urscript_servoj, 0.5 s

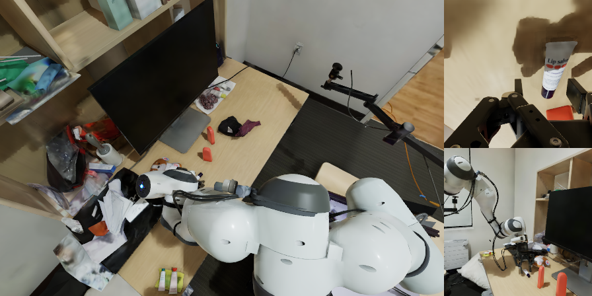R joints 52 49 -38 -108 1 133 120, 563 66 26, -9 -51 -85, 99 -14 -2, 53. Camera 291 279 921, 26 -39 -88, -83 -56 0
servoj([0.9063, 0.8628, -0.6566, -1.8763, 0.0129, 2.3213, 2.0925])
rq_move(100)

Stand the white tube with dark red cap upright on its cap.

servoj([0.8804, 0.8938, -0.6375, -1.8431, 0.0133, 2.3356, 2.1043])
rq_move(101)
